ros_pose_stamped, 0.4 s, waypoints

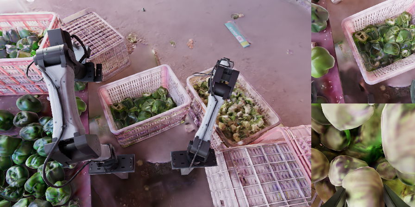R 441 -414 254, -2 2 -100, -26 -97 -1, 37. L 280 233 665, 47 -1 -88, -3 -100 -1, 98. Camera -180 -18 1202, 51 -1 -86, -6 -100 -2
right_pose: {position: {x: 0.4413, y: -0.4140, z: 0.2544}, orientation: {x: -0.991, y: 0.130, z: 0.012, w: 0.007}}
right_gripper: {position: 0.0365}
left_pose: {position: {x: 0.2798, y: 0.2331, z: 0.6649}, orientation: {x: -0.969, y: 0.014, z: -0.245, w: 0.000}}
left_gripper: {position: 0.0982}

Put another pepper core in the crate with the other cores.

right_pose: {position: {x: 0.4508, y: -0.4231, z: 0.2517}, orientation: {x: -0.989, y: 0.145, z: -0.005, w: 0.000}}
right_gripper: {position: 0.0312}
left_pose: {position: {x: 0.2798, y: 0.2331, z: 0.6651}, orientation: {x: -0.969, y: 0.014, z: -0.245, w: 0.000}}
